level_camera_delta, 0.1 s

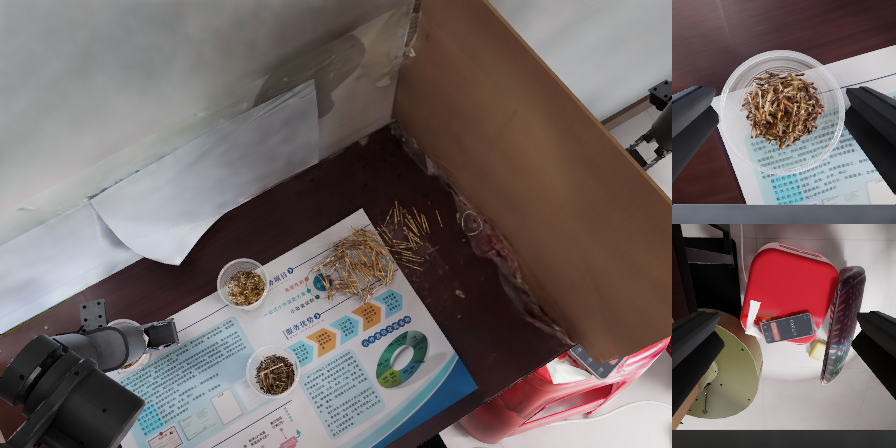R 392 843 388, -1 100 -1, 86 1 51, 78. L -266 923 176, -6 97 24, 97 0 25, 76. Camera 972, 0 94 34, 100 0 0

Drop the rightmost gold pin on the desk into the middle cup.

R500500500500500500460 L502487496500500500502
